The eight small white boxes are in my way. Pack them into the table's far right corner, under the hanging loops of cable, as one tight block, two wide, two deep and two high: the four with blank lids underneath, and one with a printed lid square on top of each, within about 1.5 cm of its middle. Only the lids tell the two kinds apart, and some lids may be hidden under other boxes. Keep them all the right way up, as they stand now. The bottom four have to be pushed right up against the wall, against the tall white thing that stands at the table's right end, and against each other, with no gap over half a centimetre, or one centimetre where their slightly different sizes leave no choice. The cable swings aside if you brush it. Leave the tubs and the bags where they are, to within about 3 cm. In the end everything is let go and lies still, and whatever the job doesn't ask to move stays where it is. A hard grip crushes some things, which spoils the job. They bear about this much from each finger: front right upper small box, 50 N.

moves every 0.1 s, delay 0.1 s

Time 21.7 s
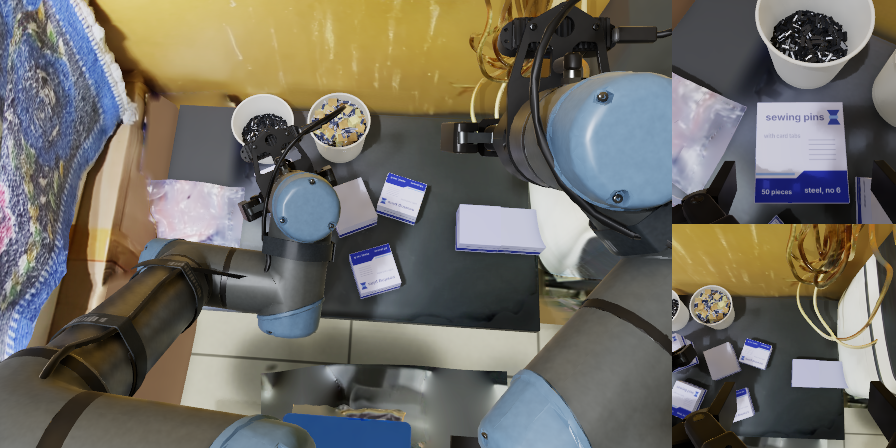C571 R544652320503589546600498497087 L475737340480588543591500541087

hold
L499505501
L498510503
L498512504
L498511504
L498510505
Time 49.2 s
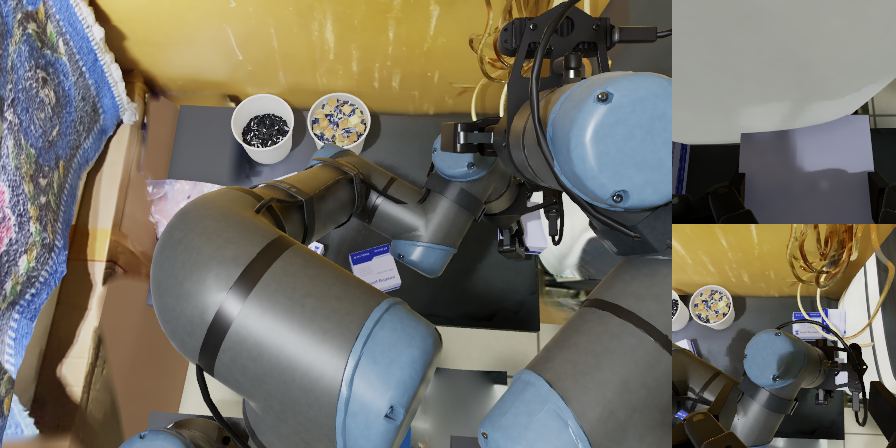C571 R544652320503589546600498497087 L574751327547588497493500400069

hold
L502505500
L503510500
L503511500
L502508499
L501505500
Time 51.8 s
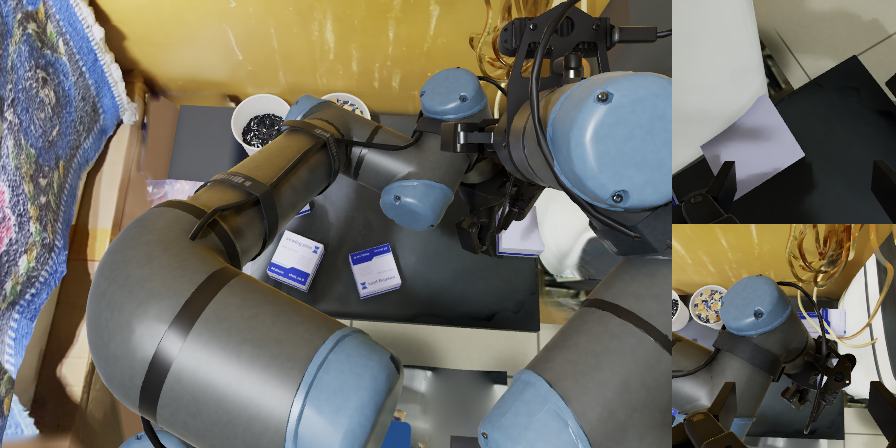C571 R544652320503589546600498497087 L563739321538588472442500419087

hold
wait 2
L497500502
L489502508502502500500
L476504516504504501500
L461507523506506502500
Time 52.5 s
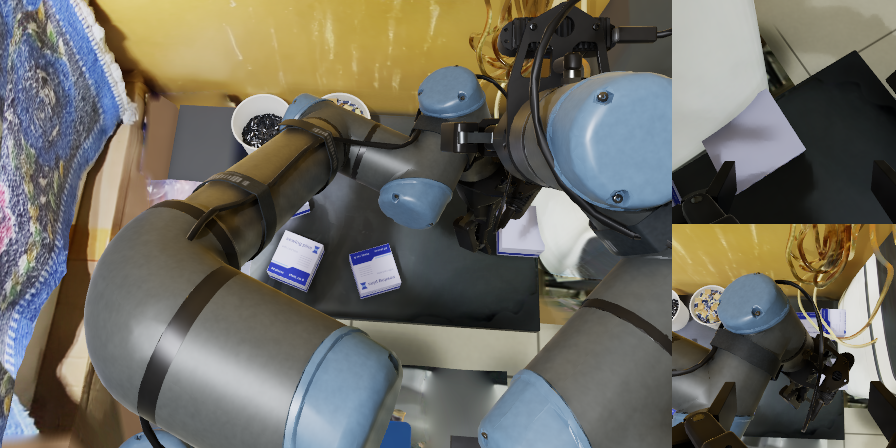C571 R544652320503589546600498497087 L561739322537589473441501420087

L449508528507508503500
L439510531508510504500
L431510531508512504500
L423511529508514505500
L418510526507515505500
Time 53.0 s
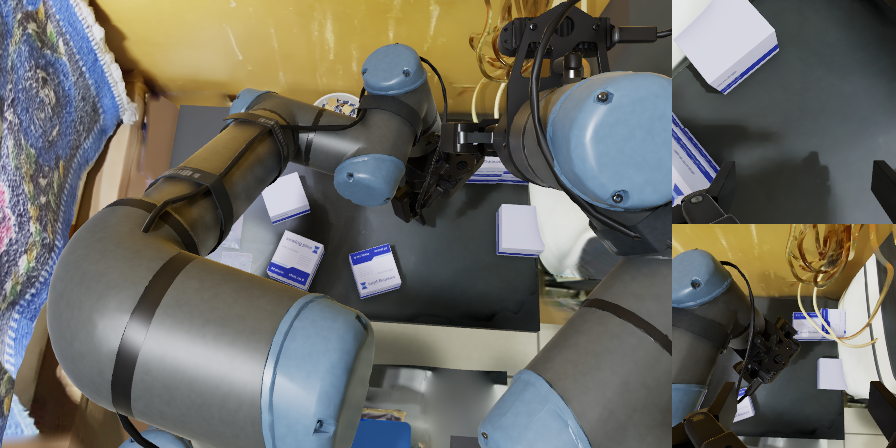C571 R544652320503589546600498497087 L536743336529593479429507430087

L416509522506516506500
L416508517504515506500
L419507511503515506500
L423506506502515505500
L430505501501514504500
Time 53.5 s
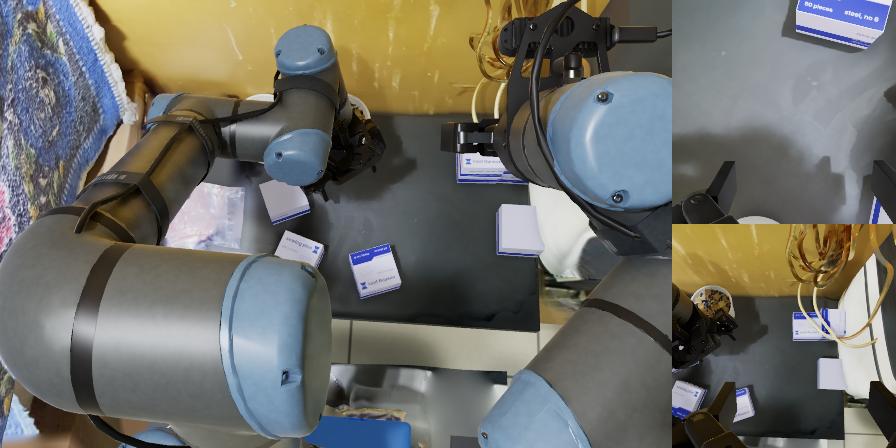C571 R544652320503589546600498497087 L498747345516597481414505449087

L439504498499512504500
L450503496499510503500
L463502496499508502500
L477502497500505501500
L490501498
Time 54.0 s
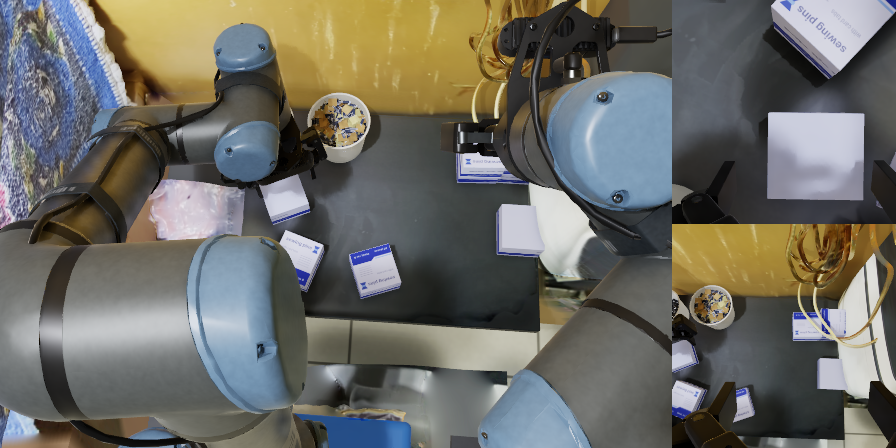C571 R544652320503589546600498497087 L475748344508597479406500465087

L497501499
hold
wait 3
L501506497
L502512495
L502511495
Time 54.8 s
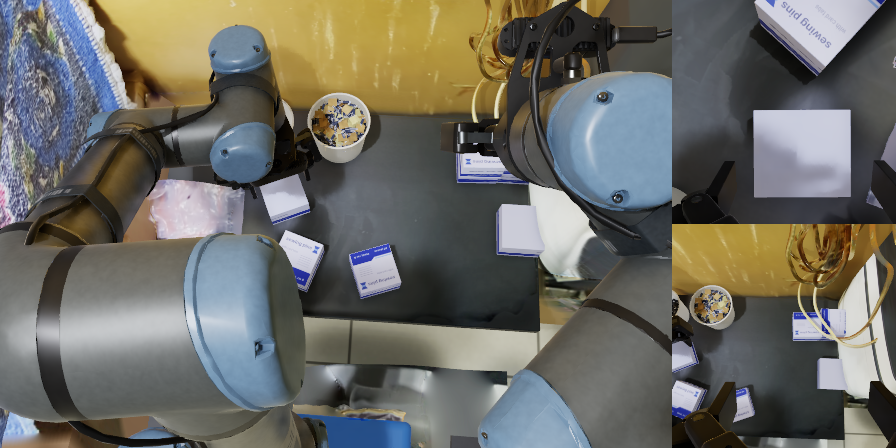C571 R544652320503589546600498497087 L473749344508598479406500466087

L502509496
L501507498
L501510497
L501511497
L502512497
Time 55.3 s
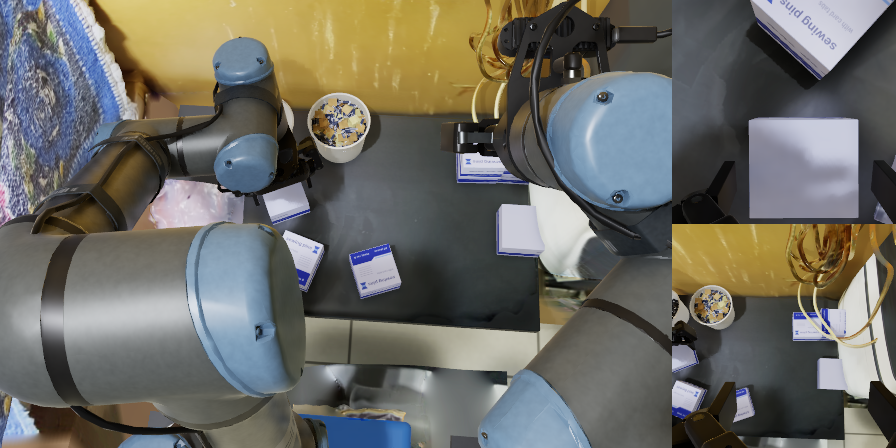C571 R544652320503589546600498497087 L474753342507598479406500466087

L502511497
L502508498499500500460
L501504498499500500460
L501501500500500500460
L500499500500500500460
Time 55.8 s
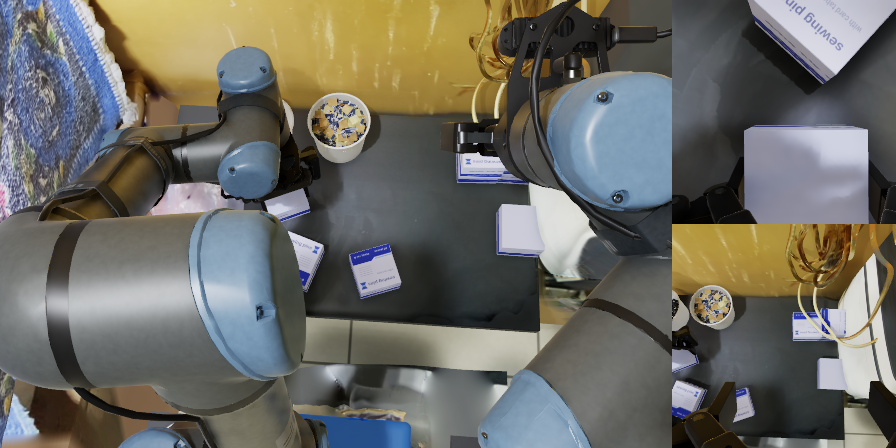C571 R544652320503589546600498497087 L474756342507597479406500466066

L500492500500500500460
L500486500500500500460
L510479500500500500460
L519479498
L517486498
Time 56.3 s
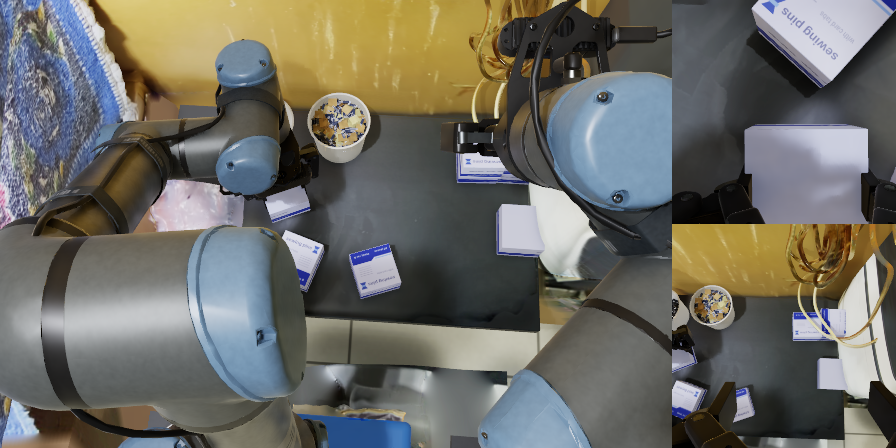C571 R544652320503589546600498497087 L476752341507597478406499466061

L507494500
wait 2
L502499501501499500490
L505499502501498500490
L510499502501495501490
L515500502501493501490
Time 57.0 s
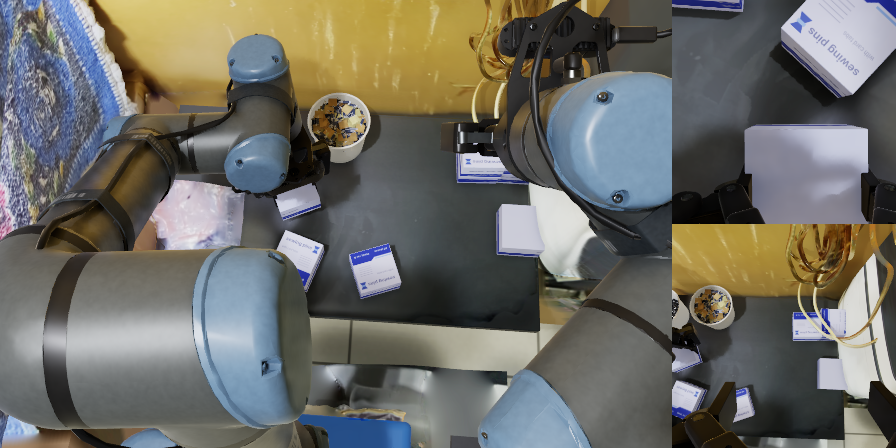C571 R544652320503589546600498497087 L479749341508598479407500464061

L520500504502491502490
L525500505502489502490
L530499504502487502490
L534499504502485502490
L538499503502484501490
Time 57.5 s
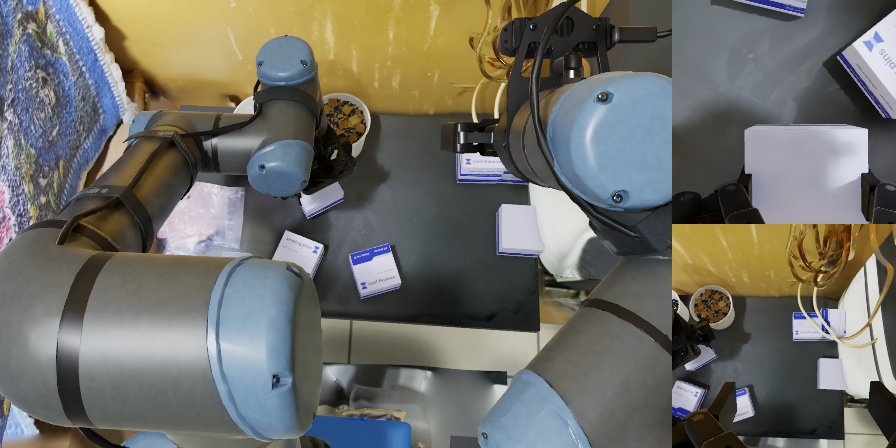C571 R544652320503589546600498497087 L490749342508598483414498449061

L541499502502482501490
L543498500502481501490
L545498499502481501490
L547497497502481500490
L549497495502480499490
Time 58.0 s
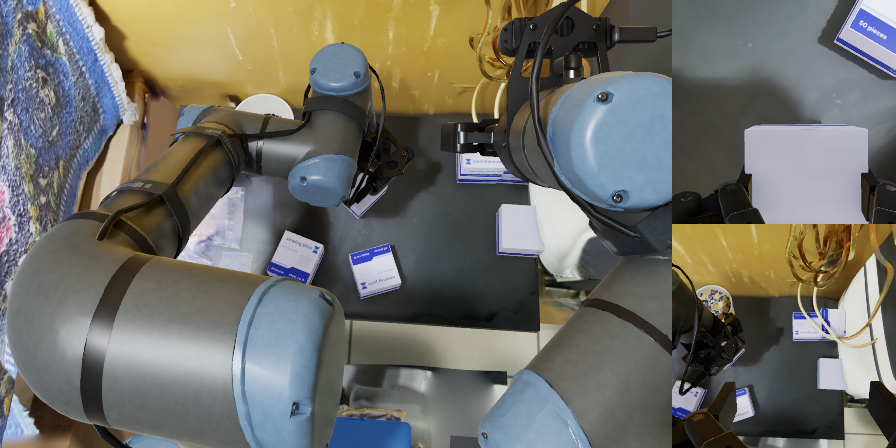C571 R544652320503589546600498497087 L509748343510599489432499427061

L550497493501480499490
L550497491501480499490
L549497489500481498490
L547497487500481498490
L545497487499482497490
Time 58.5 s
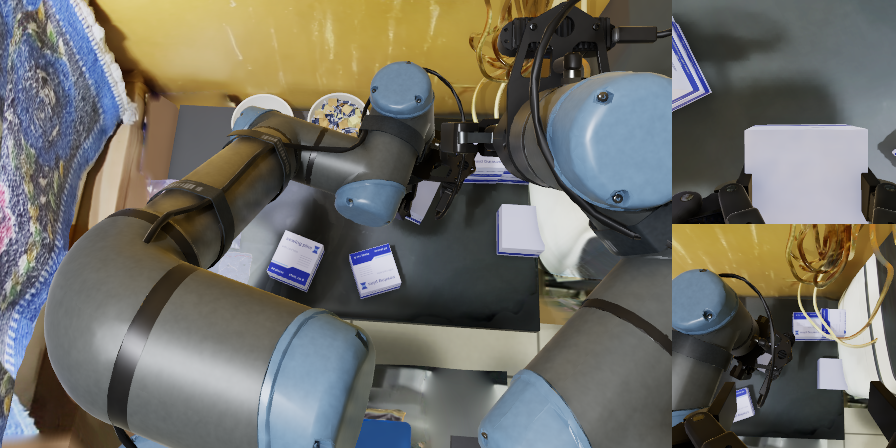C571 R544652320503589546600498497087 L531746339515599494458501409061

L543497486499483497490
L540497485499484497490
L537497485499486497490
L533497486499487498490
L528497488499490498490
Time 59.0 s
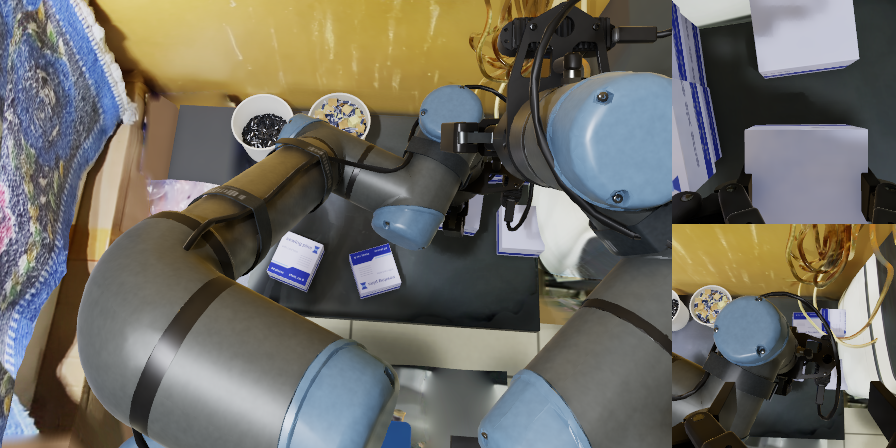C571 R544652320503589546600498497087 L549745332520598497482501402061

L522498489499492498490
L516499492499494498490
L510500495499496499490
L505501497
hold
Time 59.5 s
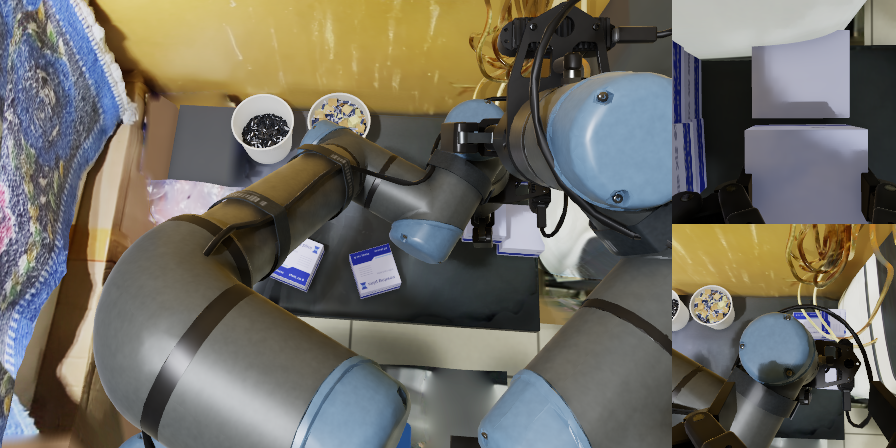C571 R544652320503589546600498497087 L557744328522597498493500400061

hold
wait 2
L501506500
L501512500
L502516500
L501517499
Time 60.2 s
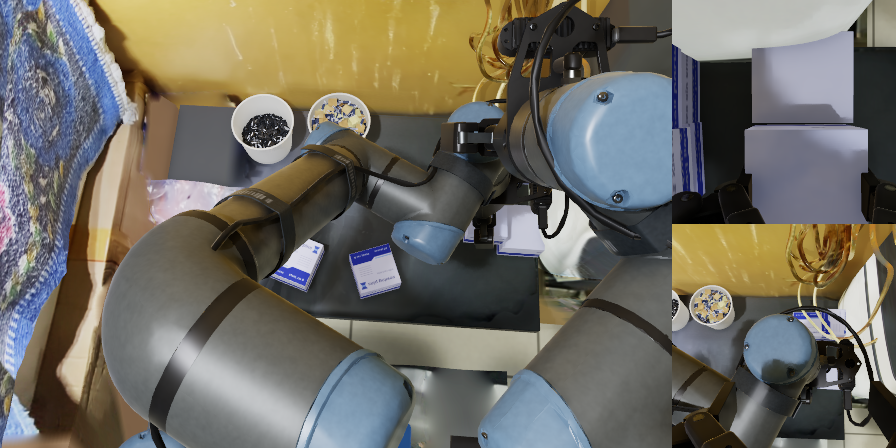C571 R544652320503589546600498497087 L557747329522597498493500400061

L502517499
L502517499
L502515499
L500511499
L499508499
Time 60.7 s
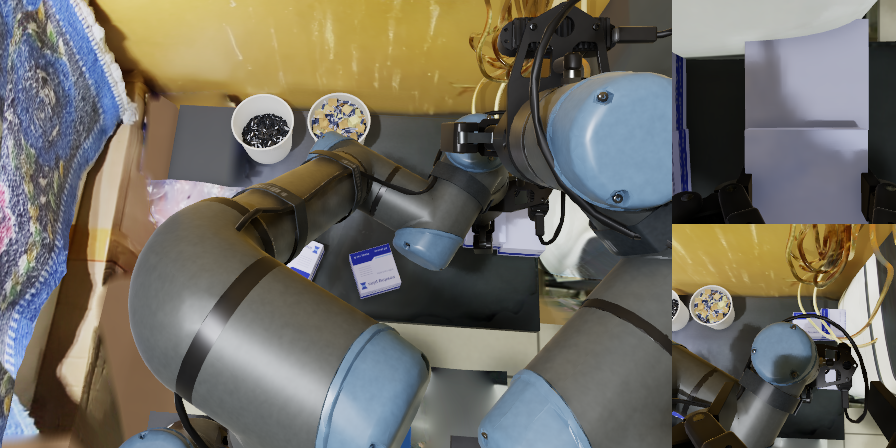C571 R544652320503589546600498497087 L558754329522597498493500400061

L499505499
L500504499
L500502499500500500526
L499502499500500500526
L499501499500500500526
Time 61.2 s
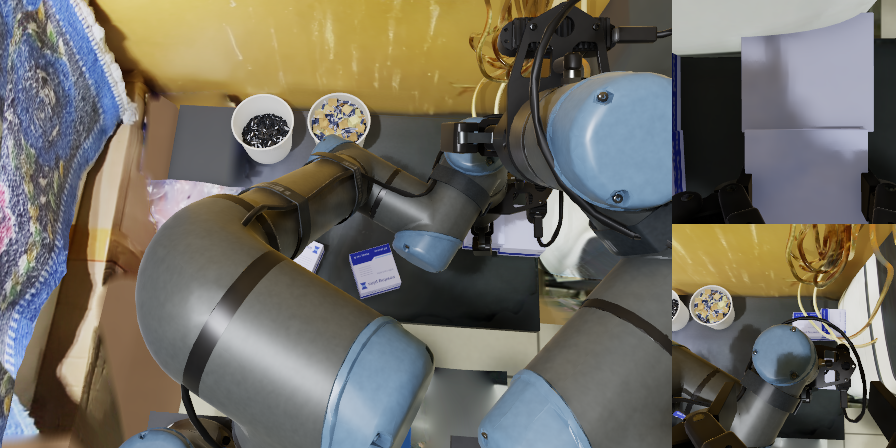C571 R544652320503589546600498497087 L558755328522597498493500400064

L499500499500500500521
L498494500500500500507
L496488500
L492478501
L489473501
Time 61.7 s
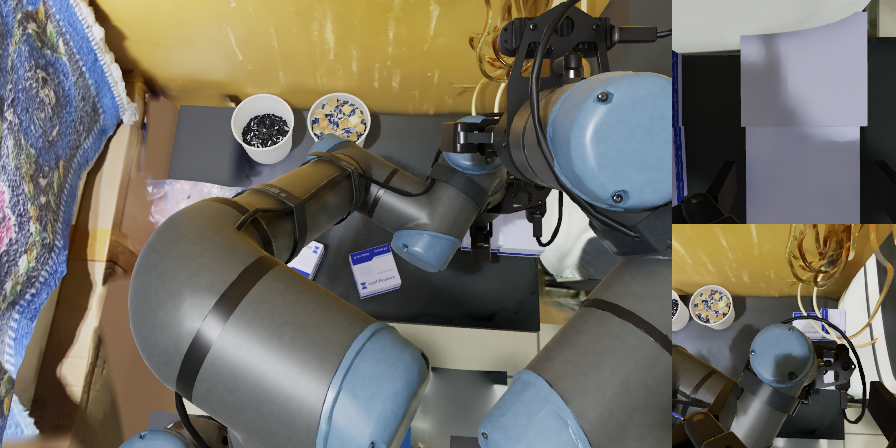C571 R544652320503589546600498497087 L557753328522597498493500400087

L484473496500492500500
L481476490500484500500
L486486491500486500500
L494493496501494500500
hold
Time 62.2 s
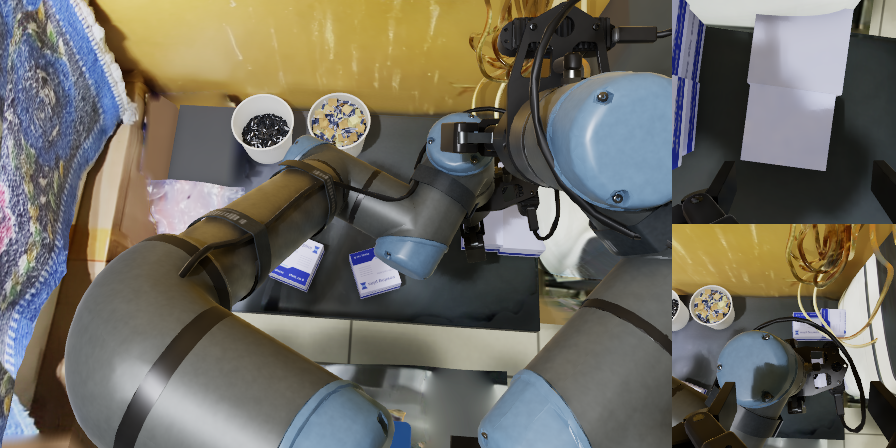C571 R544652320503589546600498497087 L551743326522597501507500400087

hold
hold
hold
L493500500500499499500
L476501499499498497500
L452503497499495494500
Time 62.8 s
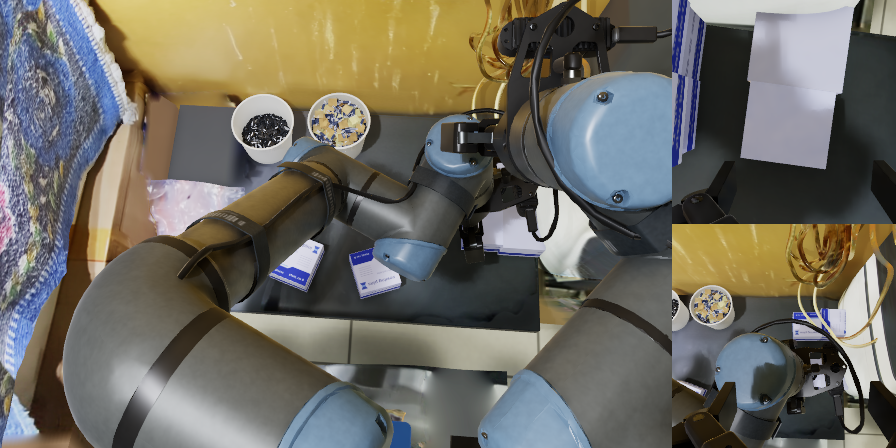C571 R544652320503589546600498497087 L549744326523597502508500400087

L434505491499493491500
L426506483501491489500
L428506475502491488500
L437506469503490488500
L450506468504491489500
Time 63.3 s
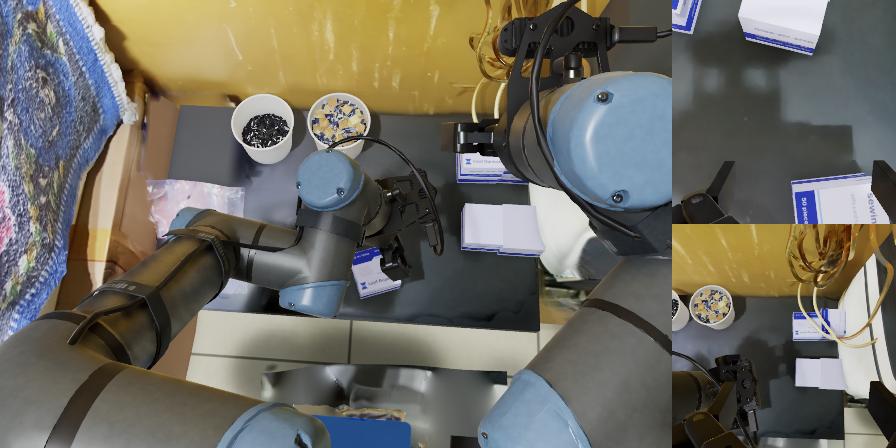C571 R544652320503589546600498497087 L520746319537593506519498402087

L465505472504493491500
L480503481503496495500
L492501492501498498500
L498500498
hold
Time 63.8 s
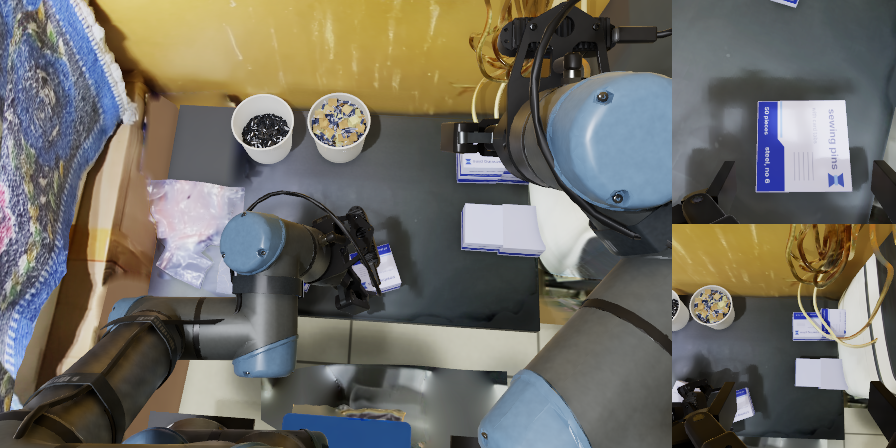C571 R544652320503589546600498497087 L508748309545588513527500404087

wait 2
L504505501
L507510501
L507509500
L504507501
L504507501
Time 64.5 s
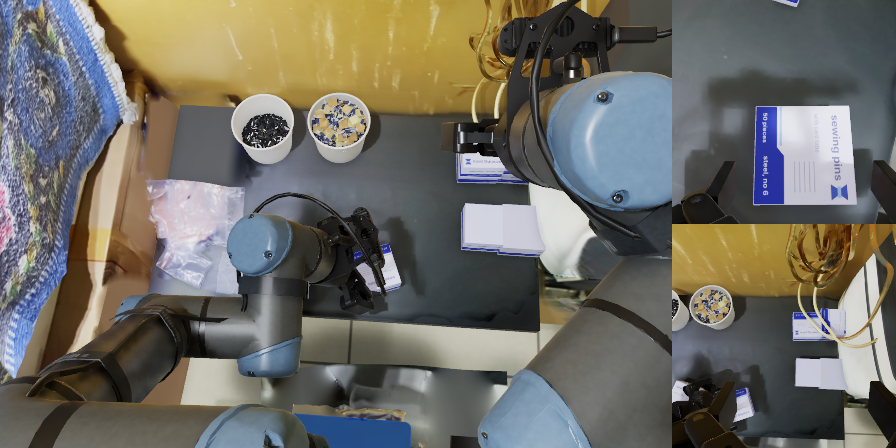C571 R544652320503589546600498497087 L510750310545588513527500404087

L505511501
L506512502
L506513502
L507513502
L505508502
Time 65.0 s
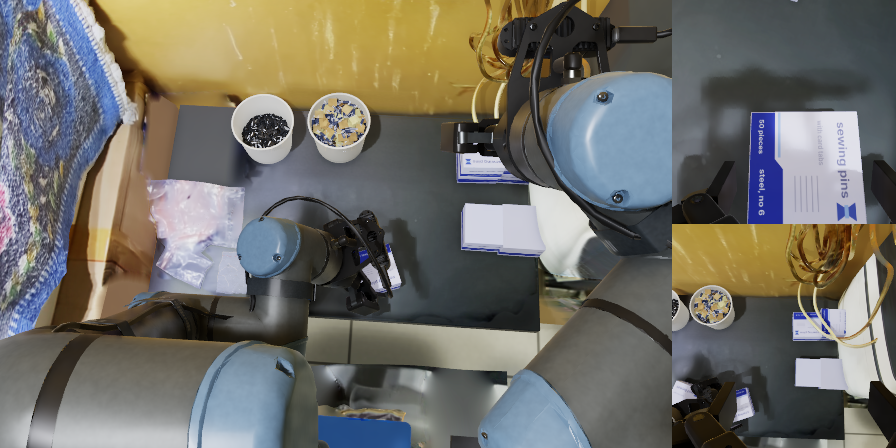C571 R544652320503589546600498497087 L512755310545588513527500404087

L502504501500500500460
L500501501500500500460
L500500500500500500460
L501500500500500500460
L500493500500500500460
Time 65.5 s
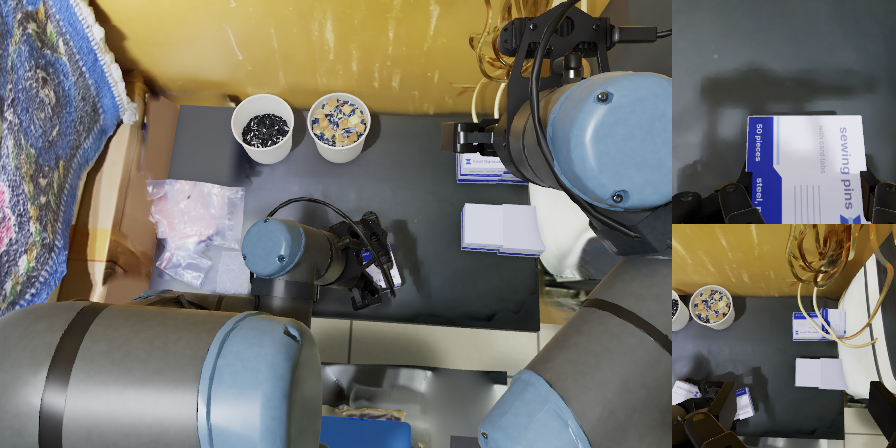C571 R544652320503589546600498497087 L513757310545588513528500404061

L500486500500500500460
L500471501500500500460
L501462502
L501471502
L500488501
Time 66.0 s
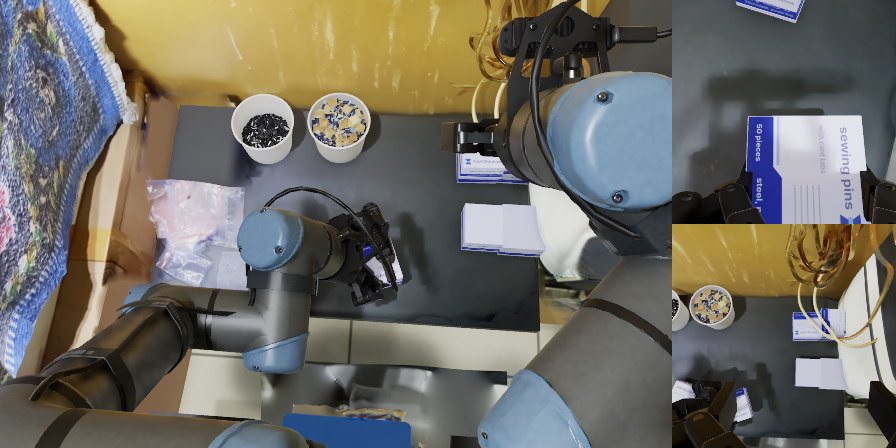C571 R544652320503589546600498497087 L513747310545588512528499404061

hold
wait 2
L505499504500501500490
L518495514500504500490
L539491527500508500490
L560488536500512500490
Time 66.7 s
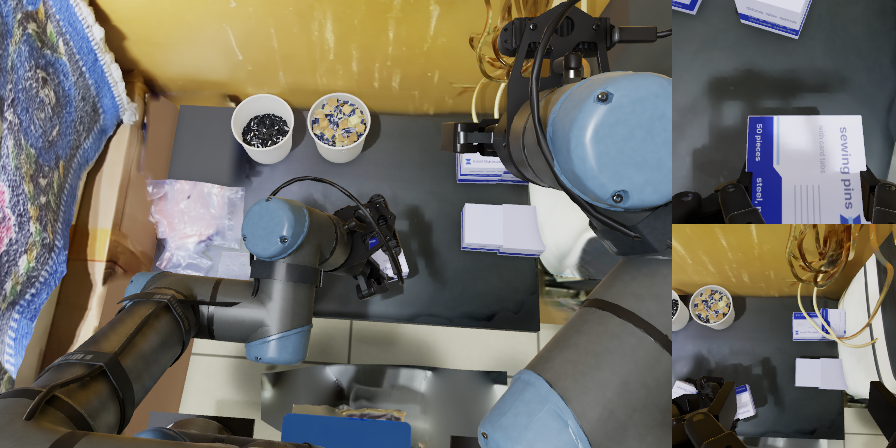C571 R544652320503589546600498497087 L517744314546588511525500403061

L580489537500515500490
L594492532500516500490
L602496522500516500490
L598500511500514500490
L582501502500512500490
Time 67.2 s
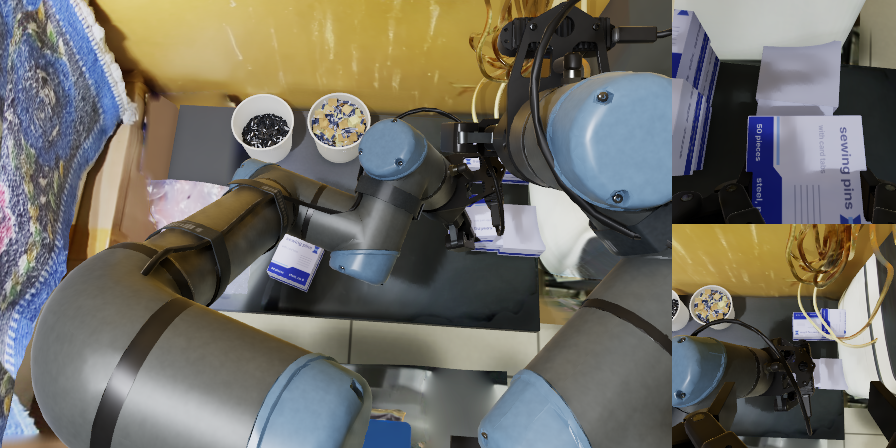C571 R544652320503589546600498497087 L556740327547588501502500400061

L554502498500507500490
L525501498500504500490
L506501499
hold
hold
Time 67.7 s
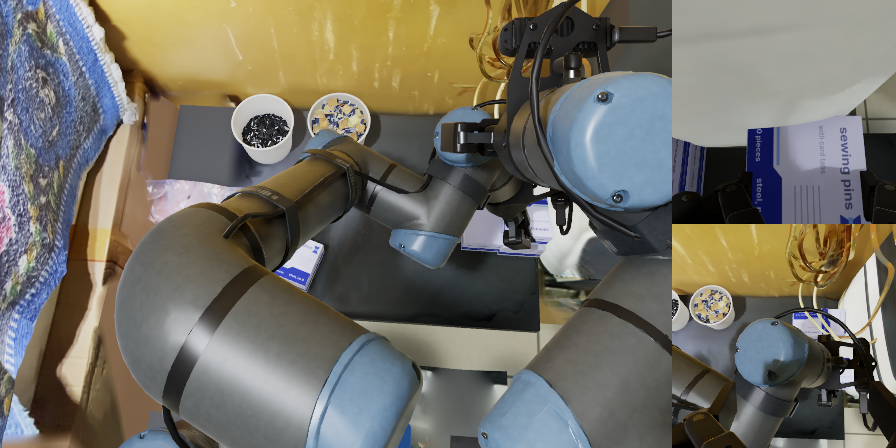C571 R544652320503589546600498497087 L573741327547588496493500400061

hold
L503504500
L504510500
L504511500
L502509500
L501505499
L500504499
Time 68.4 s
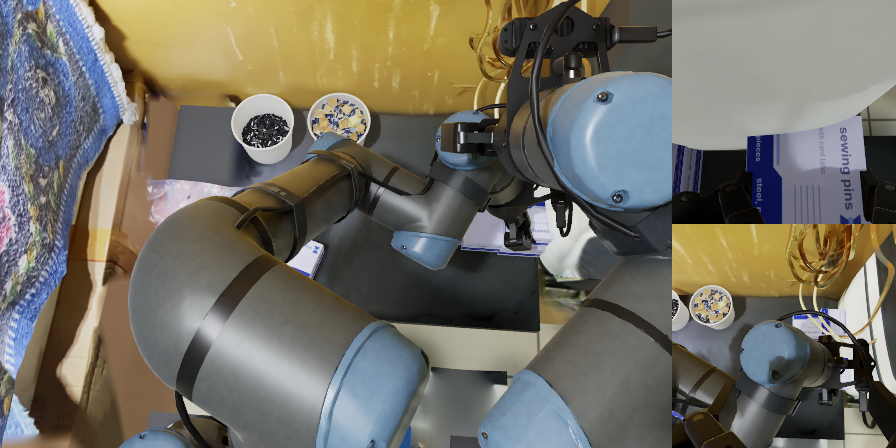C571 R544652320503589546600498497087 L575744327547588496493500400061

L500502499500500500527
L499502499500500500527
L500501499500500500527
L499500499500500501521
L498494500500500500508
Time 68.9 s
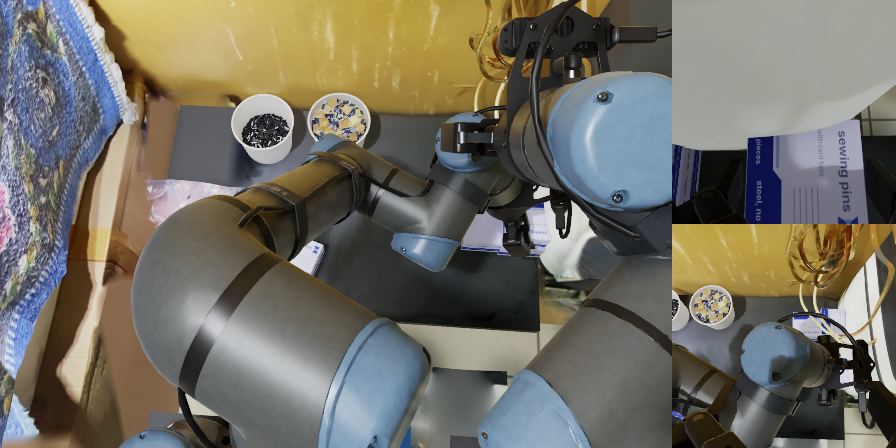C571 R544652320503589546600498497087 L575745327547588497493500400084

L496488500
L493477501
L489473501
L482472499500508500500
L477476497500515500500
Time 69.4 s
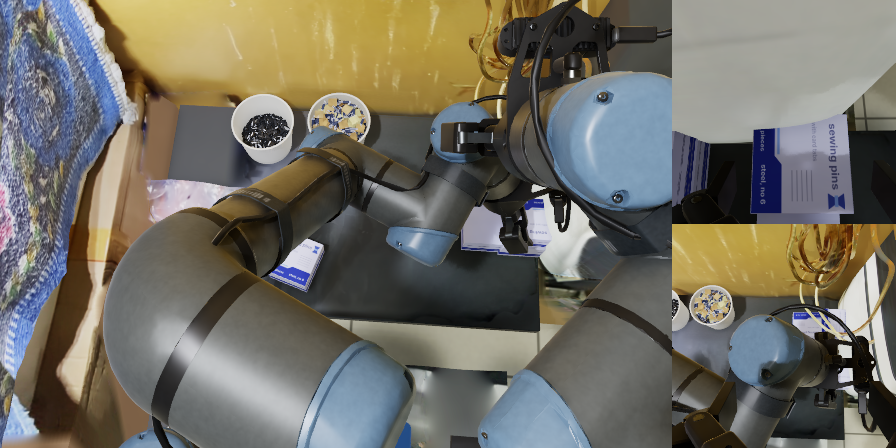C571 R544652320503589546600498497087 L571738327547588496492500400087

L484485498500513500500
L494492501501506500500
L501499501
hold
hold
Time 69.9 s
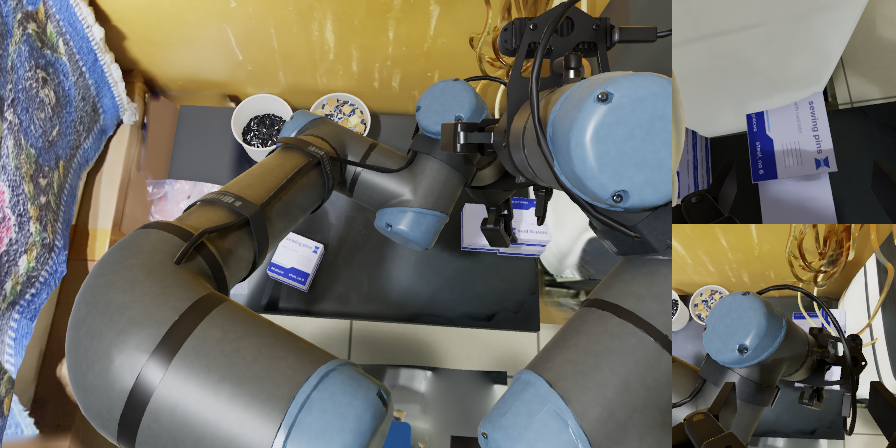C571 R544652320503589546600498497087 L567733326546588490479500402087

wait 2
L495501502
L479503507501500501500
L455506514502501503500
L432508518503502504500
L415511517503503505500
L404513511503504506500
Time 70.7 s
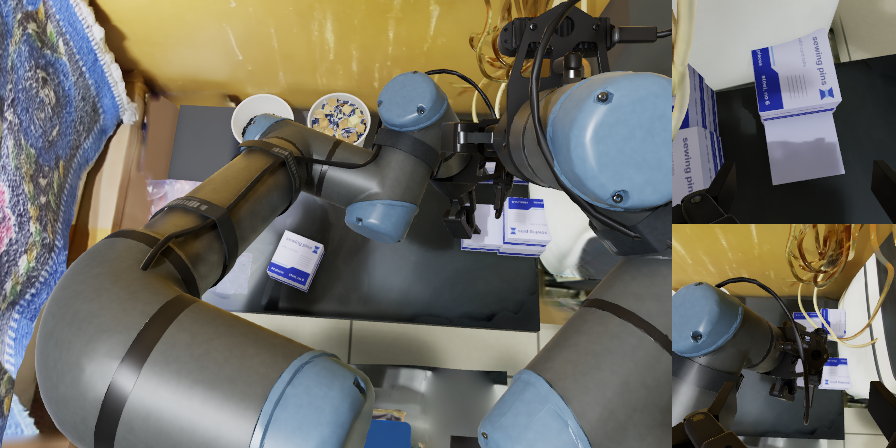C571 R544652320503589546600498497087 L549735331542590492477502403087

L397515503503505506500
L396515493502505505500
L399516484501505504500
L408515475500506504500
L420515470499506503500
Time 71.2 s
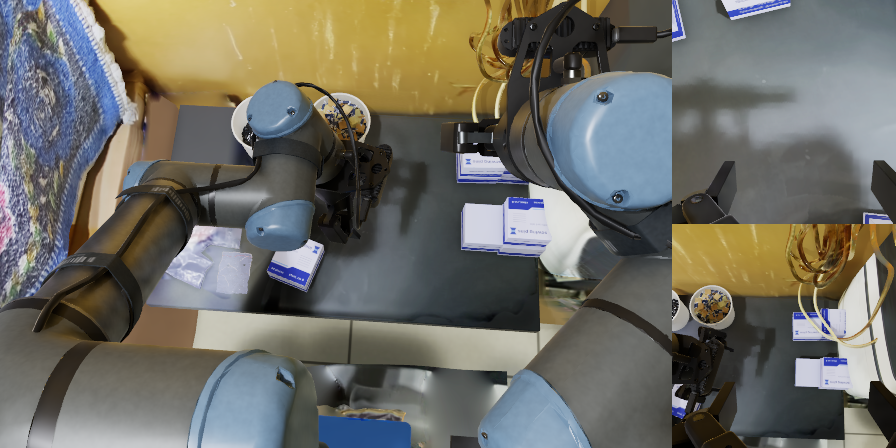C571 R544652320503589546600498497087 L504742330534594492470503405087

L434514467498506502500
L449512469498505500500
L463509474499504500500
L479505483
L491502492
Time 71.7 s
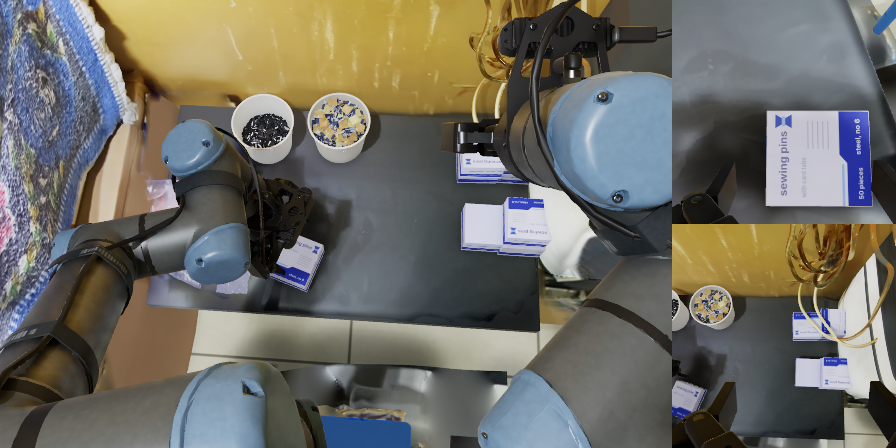C571 R544652320503589546600498497087 L478748317532594487462500407087

L498500498
hold
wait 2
L502505498
L505510496
L505509496
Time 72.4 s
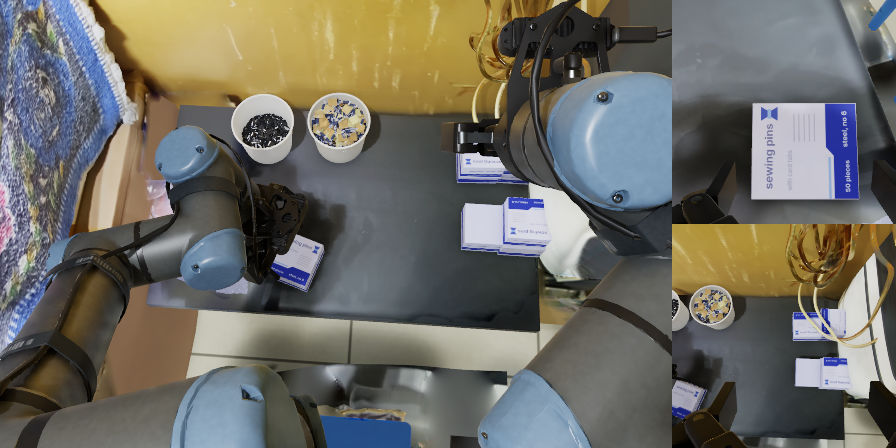C571 R544652320503589546600498497087 L477749316531594487462500408087

L504508498
L503507499
L504511498
L504511497
L504512497
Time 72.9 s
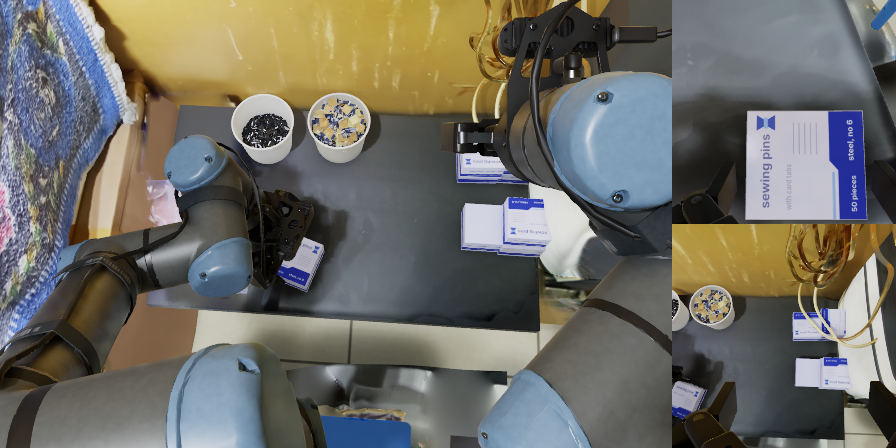C571 R544652320503589546600498497087 L479753315531594487462500408087

L505512498
L504508498
L502504499500500500460
L501501499500500500460
L501501500500500500460
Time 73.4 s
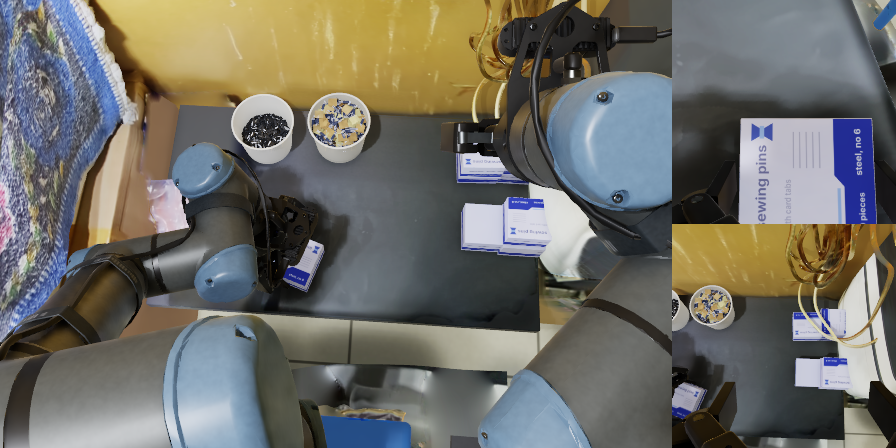C571 R544652320503589546600498497087 L480757314531594487462500408079

L501500499499500500460
L501493499499500499460
L501487499500500499460
L509480503501492500460
L519479505501484500490
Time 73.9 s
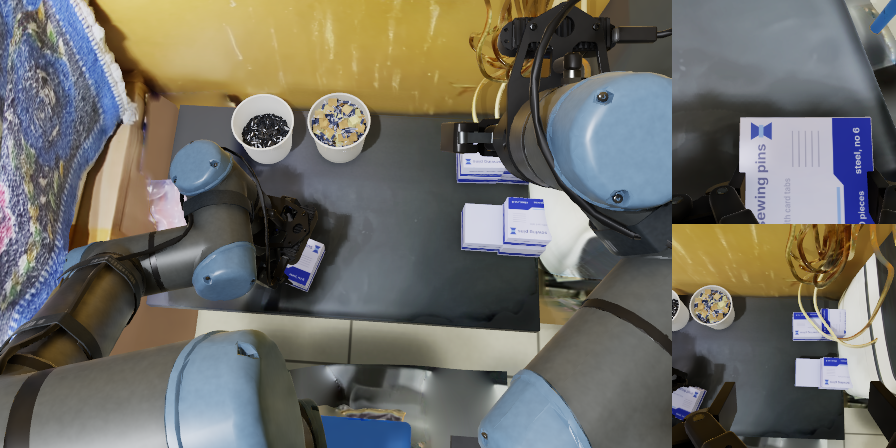C571 R544652320503589546600498497087 L481754314532594487463500407069

L517486504500486500490
L507495502500494500490
L500501499
hold
hold
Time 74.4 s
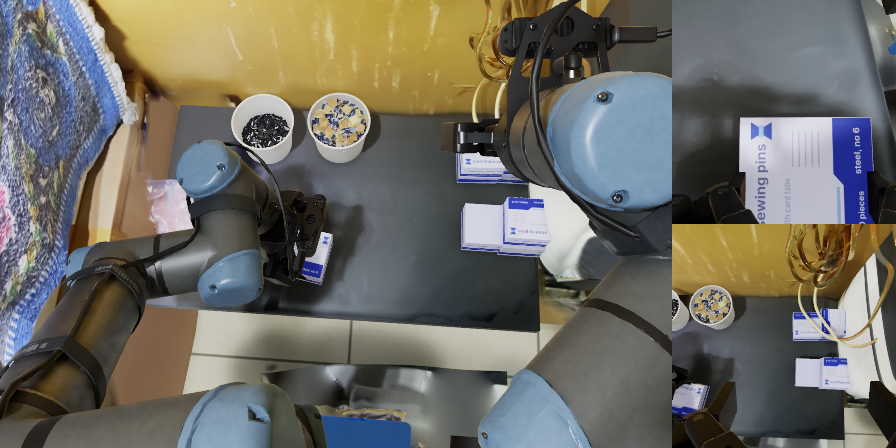C571 R544652320503589546600498497087 L485750315533594492475500403069

hold
L503499503
L512497509500499501490
L525494519500498501490
L541491527500496502490
L556489531500495502490
L571489531501494502490
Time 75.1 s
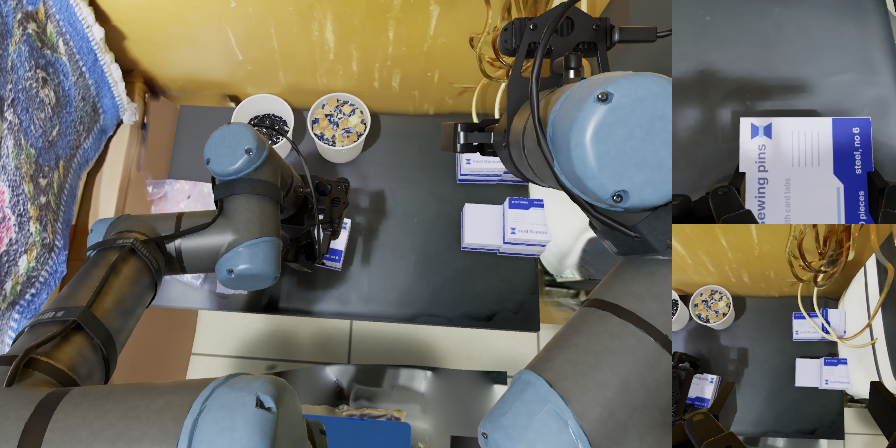C571 R544652320503589546600498497087 L495747322532595493478500402069

L583489526501493501490
L591490519501493500490
L595491510500493499490
L592493502500494498490
L583494495499495498490
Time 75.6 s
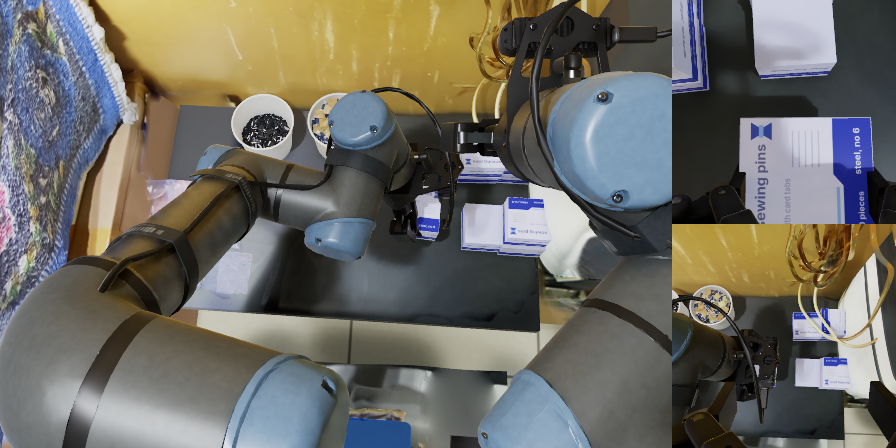C571 R544652320503589546600498497087 L534742331532595497489501401069

L566496492499497498490
L542497493
L519499497
L505500500
hold
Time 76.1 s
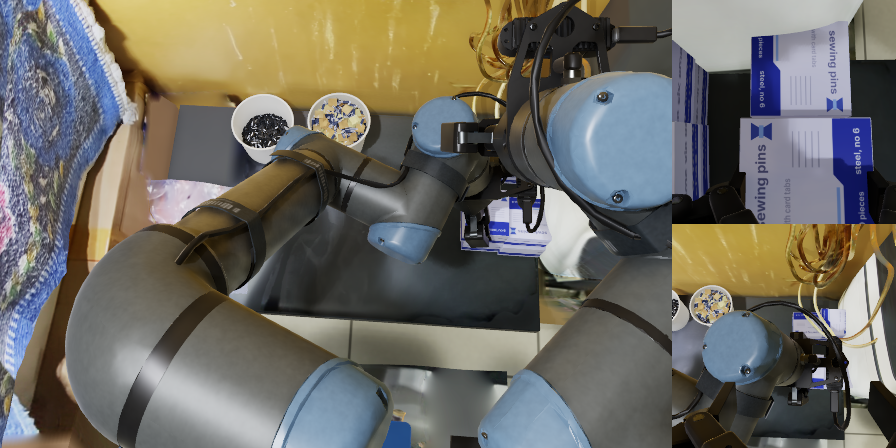C571 R544652320503589546600498497087 L556741328534594497492500400069

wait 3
L502505500
L503510500
L503511500
L501509499
L500506499
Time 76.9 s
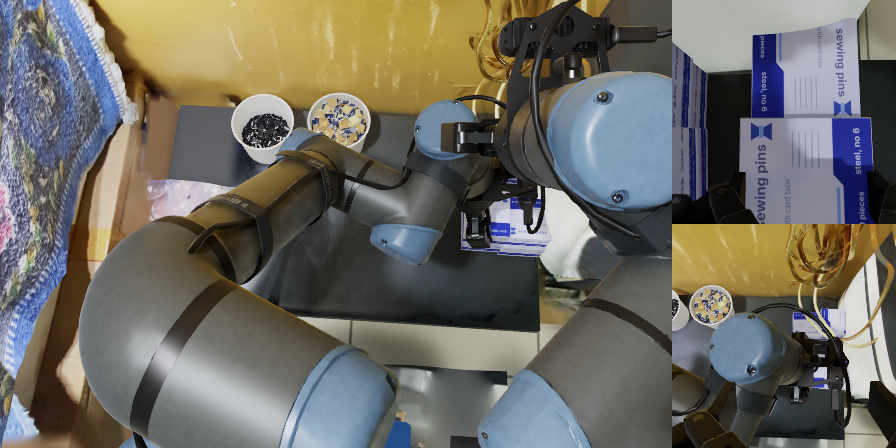C571 R544652320503589546600498497087 L557744329534594498492500400069

L499504498
L499502499500499500519
L499502499500499500519
L500500500500499500519
L500500499500500500514
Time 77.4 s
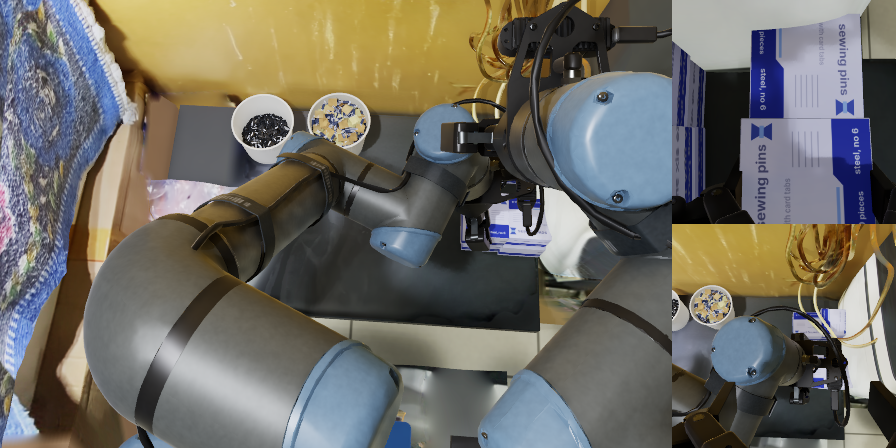C571 R544652320503589546600498497087 L557745329534594498493500400080

L498494499
L496488500
L492478500
L489473501
L490472491500508500469
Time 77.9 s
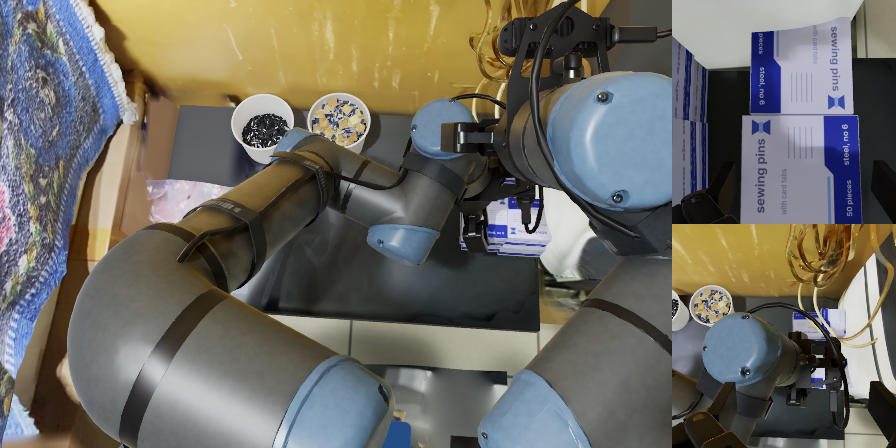C571 R544652320503589546600498497087 L555740328534594498493500400087

L492476482500516499469
L497485484500514499470
L499493494500506499486
hold
hold
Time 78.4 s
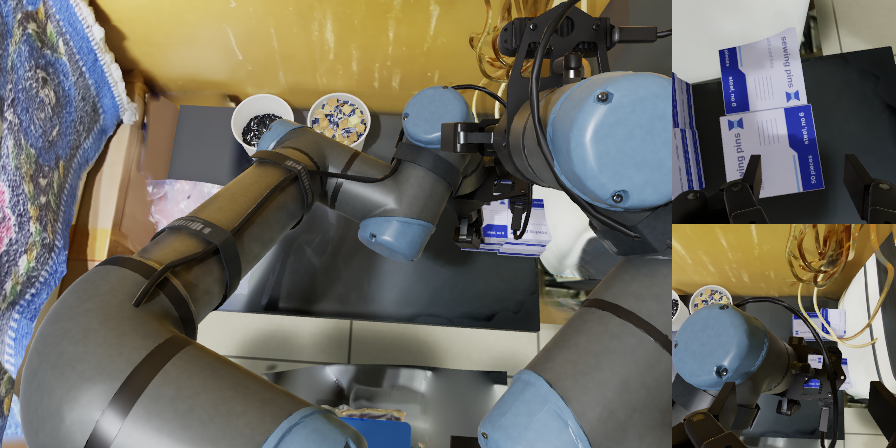C571 R544652320503589546600498497087 L553733323534594493479500402057

hold
L501500500501501501500
L501502499504505502500
L503505497508512503500
L504508495512518504500
L506510492515524505500
L506510491518528507500
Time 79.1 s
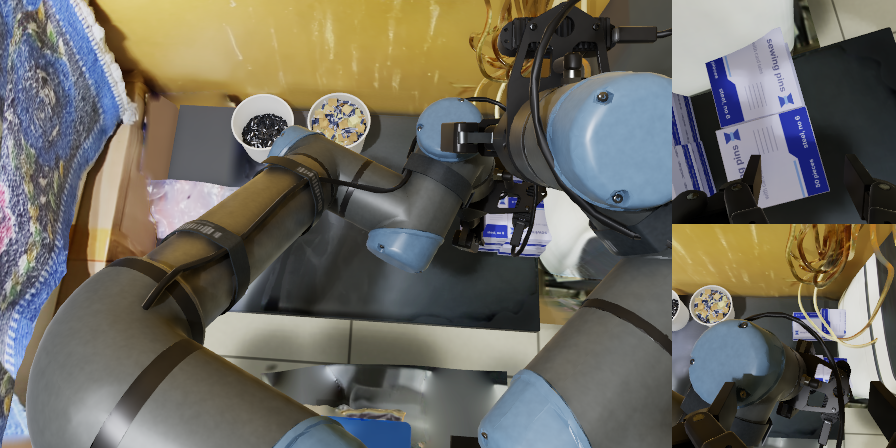C571 R544652320503589546600498497087 L554734323529596498464509407057

L508510491519532508500
L508508490521533510500
L509506490521535511500
L509503489522535512500
L510501490521535512500
